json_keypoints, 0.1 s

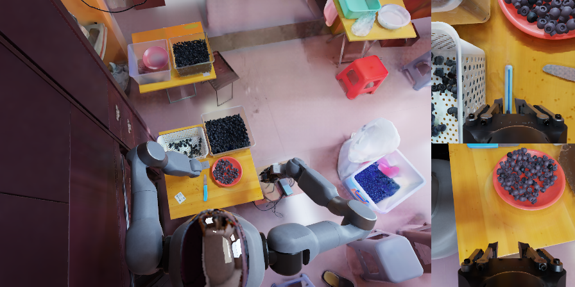R 340 -283 108, 2 42 -91, 100 -3 1, 33. L 440 126 33, 25 7 -97, -94 -20 -26, 21. Camera 73 -7 1459, 35 -1 -94, -4 -100 -1
{"right": {"points": [337.7, -333.3, 216.7, 313.7, -281.7, 107.8, 367.2, -283.4, 108.3]}, "left": {"points": [409.6, 118.2, 148.4, 420.4, 122.1, 27.1, 459.5, 130.4, 38.0]}}

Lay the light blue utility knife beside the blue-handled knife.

{"right": {"points": [337.6, -333.3, 216.8, 313.4, -281.8, 107.7, 367.5, -283.5, 108.4]}, "left": {"points": [411.7, 118.0, 141.8, 422.3, 121.8, 20.5, 461.6, 130.3, 31.4]}}
